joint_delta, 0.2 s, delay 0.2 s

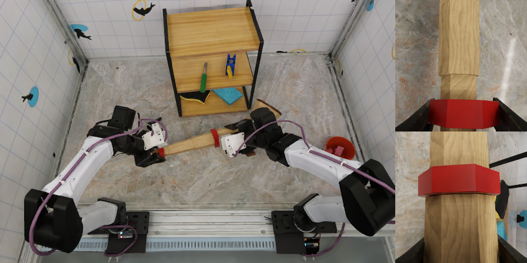R joints 33 74 35 -1 -17 -76, 275 -71 122, 47 63 -61, 68 17 71, 54. L joints -14 67 44 -49 32 55, 205 162 125, 14 -58 -80, -96 -27 3, 52. Camera -179 5 951, 49 3 -87, 0 -100 -4

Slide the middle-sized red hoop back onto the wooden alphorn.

R500500500499501500487 L466514511529471459494
